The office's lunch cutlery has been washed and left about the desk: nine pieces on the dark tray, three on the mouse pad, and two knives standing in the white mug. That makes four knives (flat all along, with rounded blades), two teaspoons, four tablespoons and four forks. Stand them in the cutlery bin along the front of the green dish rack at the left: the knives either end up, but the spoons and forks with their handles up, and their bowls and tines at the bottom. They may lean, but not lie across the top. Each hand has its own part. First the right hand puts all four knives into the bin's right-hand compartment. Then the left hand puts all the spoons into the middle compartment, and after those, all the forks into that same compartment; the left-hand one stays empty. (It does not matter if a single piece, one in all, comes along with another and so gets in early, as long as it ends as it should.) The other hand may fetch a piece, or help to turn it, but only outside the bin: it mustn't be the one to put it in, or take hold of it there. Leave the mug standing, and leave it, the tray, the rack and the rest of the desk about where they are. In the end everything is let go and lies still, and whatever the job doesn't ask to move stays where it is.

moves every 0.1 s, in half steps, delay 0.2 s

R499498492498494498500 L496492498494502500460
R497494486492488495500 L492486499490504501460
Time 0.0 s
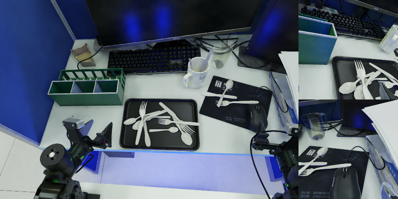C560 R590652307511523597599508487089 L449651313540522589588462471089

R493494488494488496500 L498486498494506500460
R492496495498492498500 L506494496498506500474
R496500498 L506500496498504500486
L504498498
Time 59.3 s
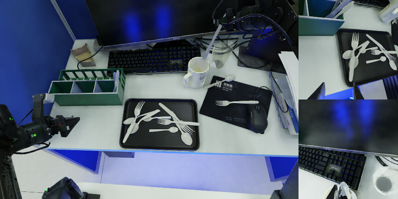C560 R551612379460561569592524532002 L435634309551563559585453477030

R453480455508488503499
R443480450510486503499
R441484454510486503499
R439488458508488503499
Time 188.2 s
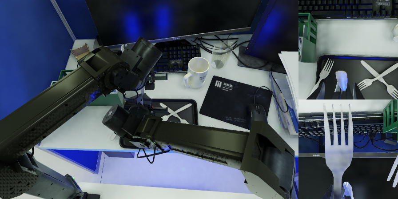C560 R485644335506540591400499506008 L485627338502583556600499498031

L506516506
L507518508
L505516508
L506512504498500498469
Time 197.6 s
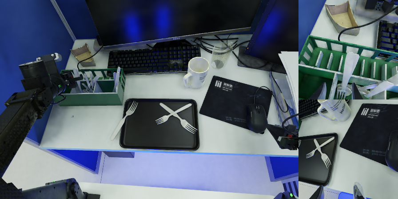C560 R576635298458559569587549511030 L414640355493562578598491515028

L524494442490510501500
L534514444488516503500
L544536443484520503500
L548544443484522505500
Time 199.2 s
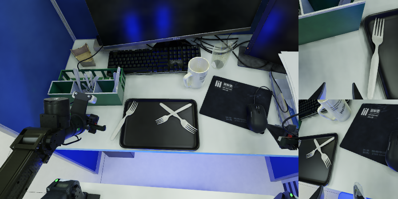C560 R576635298458559569587549511030 L442656319519580557595499469028

L520536465488512507500
L509524477492506505500
L507524480494504504500
L507524482494504504500
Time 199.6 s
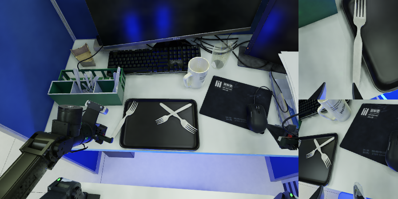C560 R576635298458559569587549511030 L448662313523583550591500459028

L509524481494504502500
L507518486494504502500
L505518486494504502500
L505518488494502504500
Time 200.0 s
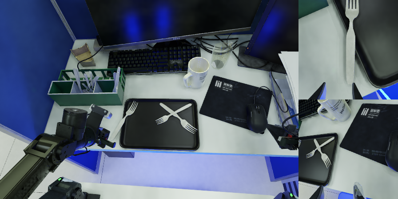C560 R576635298458559569587549511030 L450665310524585548589500455028

L505518486494502504500
L503518488496502502500
L499514490
L500508494
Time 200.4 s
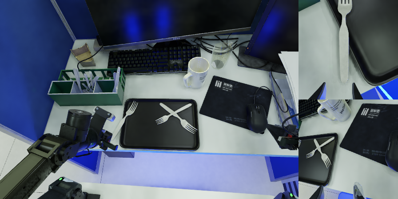C560 R576635298458559569587549511030 L452667309524586545588500453028

L500506496
L498506494
L498506494
L498506494
L498506494
L498506496
L498504496
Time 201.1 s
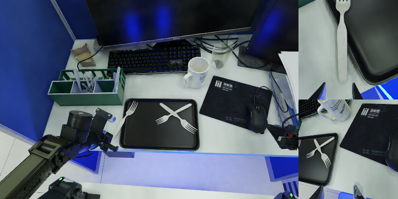C560 R576635298458559569587549511030 L452668308525586545588500452028

hold
hold
hold
hold
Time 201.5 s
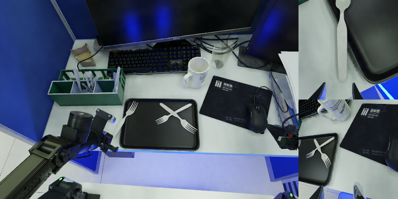C560 R576635298458559569587549511030 L452668308524586544588500453028

L502516506
L507532510
L511544517
L514548523
L512540523
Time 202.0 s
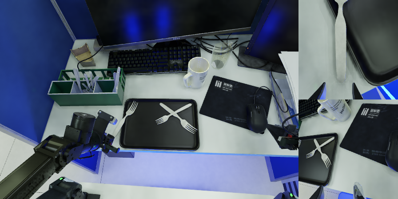C560 R576635298458559569587549511030 L452673308523587542588500453028

L509530521
L507512516
L503502510
L502498506502498500472
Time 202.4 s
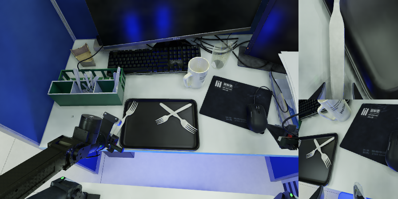C560 R576635298458559569587549511030 L453681310523587543588500453028

L502498504502500500472
L500498504502500500485
L500498504502500500492
L502498504502500500492
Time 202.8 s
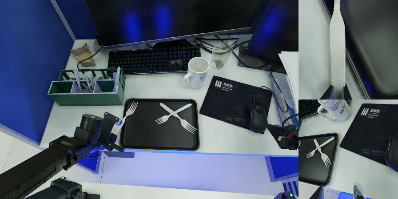C560 R576635298458559569587549511030 L454681310523587543588500453009

L502498504502500500492
L500490502
L500482500
L500464500
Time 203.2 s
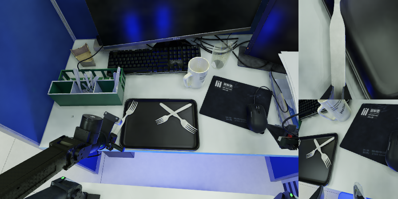C560 R576635298458559569587549511030 L454681311523587544588500453009

L500454498
L500446496
L498444494
L498466494
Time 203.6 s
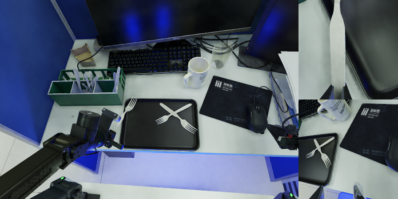C560 R576635298458559569587549511030 L454674312524586546588501453009

L498490494
L498502494
hold
hold
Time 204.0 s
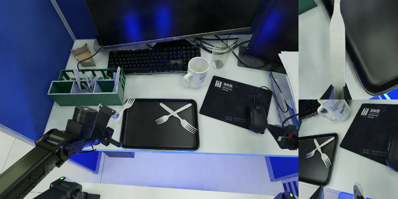C560 R576635298458559569587549511030 L454668311524586545588500453009

hold
hold
hold
hold
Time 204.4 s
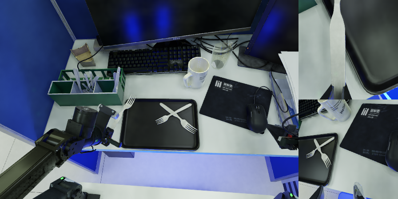C560 R576635298458559569587549511030 L454668311523587544588500453009

hold
L498494498500504504504
L496486498503508510500
L492474497505518520500
L486466493508524528500
L483464489506528532500
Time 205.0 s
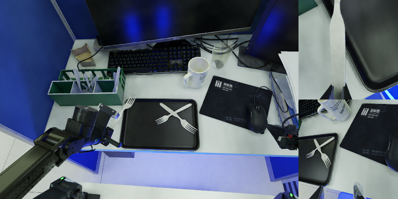C560 R576635298458559569587549511030 L454666311521587544587504450009

L481466487502530534500
L479468487500532534500
L479470485498532534500
L479474485494534534500
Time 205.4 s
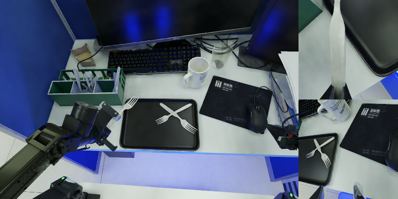C560 R576635298458559569587549512030 L452659310513589545575521437009

L477474487490534533500
L475474492490534533500
L476476494488534531500
L472474500488534531500
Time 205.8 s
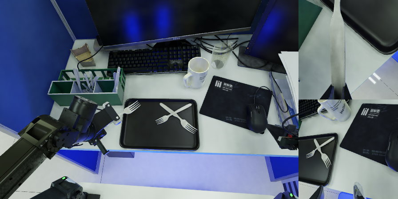C560 R576635298458559569587549512030 L449653308504591540555531423009

L470472504488534531500
L467470510490534533500
L465470514490534533500
L463466520490534533500
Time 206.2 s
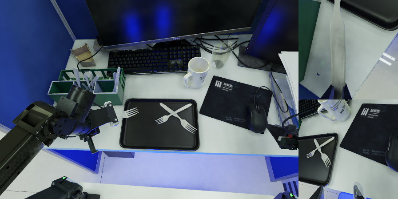C560 R576635298458559569587549512030 L444647309495594535532534412009

L462464525490534535500
L458462527492532535500
L456460529494532536500
L456456533494530536500
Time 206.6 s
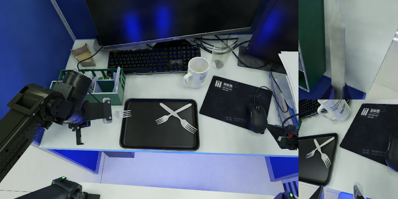C560 R576635298458559569587549512030 L438640314483593533507534406009

L456456537494530536500
L456454537495528538500
L456454537495526540500
L458452539495524540500
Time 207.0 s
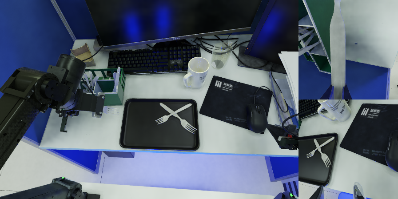C560 R576635298458559569587549512030 L431631322470588536483532407009

L461450541495524542500
L465450542493522543500
L467450544493520543500
L475452548493520543500
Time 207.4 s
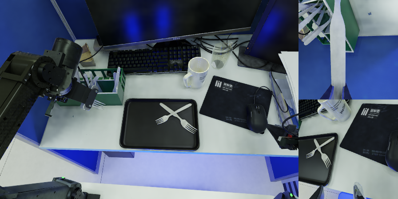C560 R576635298458559569587549512030 L425622330455580541462524411009

L483450549495518544500
L498454556497518542500
L508458558497518542500
L520470557497516538500
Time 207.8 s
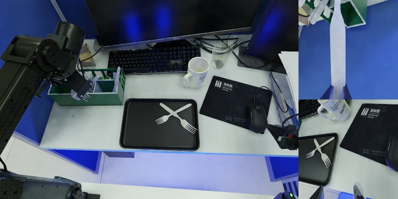C560 R576635298458559569587549512030 L421613340441568544447510416009

L526476554496514534500
L529486544498510526500
L528490536499508522500
L526500526501506516500
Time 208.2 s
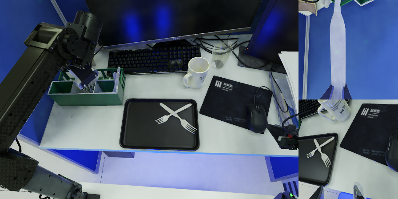C560 R576635298458559569587549512030 L426609351434556550438496422009

L523506520501506514500
L513518511501504510500
L504532504501502508500
L498544496
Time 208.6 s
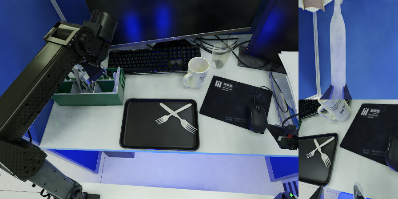C560 R576635298458559569587549512030 L432610356432550554434491425009

L495544492
L495548492
L496548494
L496532494
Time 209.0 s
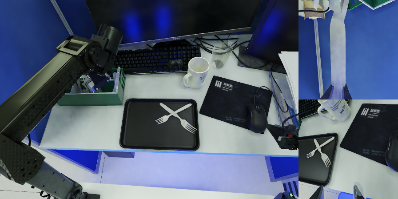C560 R576635298458559569587549512030 L433620355432550553434489426009

L496522494
L496520494
L496524494
L496514496
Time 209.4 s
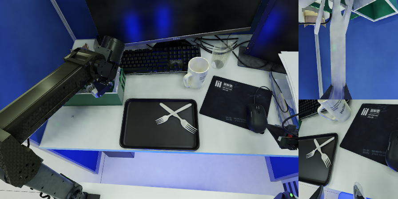C560 R576635298458559569587549512030 L433628355432550554434489426009

L496508496
L494508496
L494510494
L494508494
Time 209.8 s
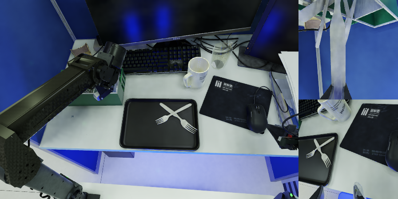C560 R576635298458559569587549512030 L433632354432550554434489426009

L494508494
L494508496
L496502496
L496496496
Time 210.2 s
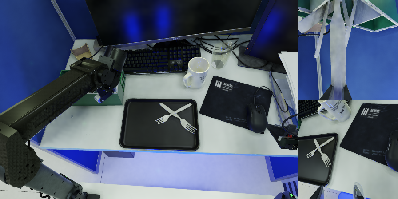C560 R576635298458559569587549512030 L433635354432550554434490426009

L494494496
L494494496
L494494496
L496496496
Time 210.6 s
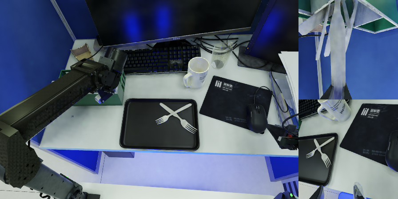C560 R576635298458559569587549512030 L433636354432549554434490426009

L496498498
hold
hold
hold
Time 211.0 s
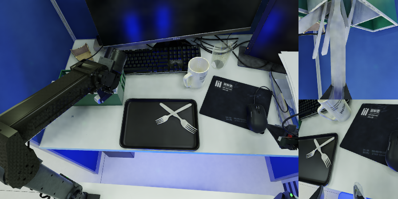C560 R576635298458559569587549512030 L432635353431548554434489425009

L500500500498500500519
L500500500498500500519
L506494496498500500513
L511488491
L521474481
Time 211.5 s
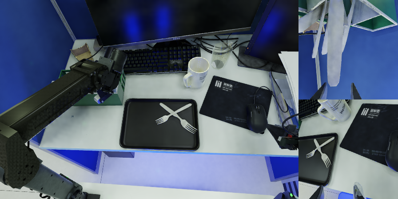C560 R576635298458559569587549512030 L432635353431548554434489425027

L526466472
L534462464500498496500
L536462462501498490500
L550478469503498478500
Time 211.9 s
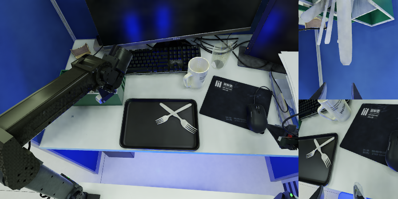C560 R576635298458559569587549512030 L436629350431548554434489426027

L563496478504500468500
L575516485501498462500
L577528487501496458500
L577536487499492458500
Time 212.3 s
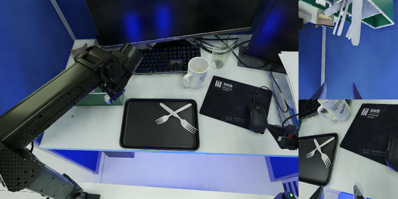C560 R576635298458559569587549512030 L446624346438555557433502426027

L577538487497490458500
L577540487495486458500
L575540485495484458500
L575542485493482460500
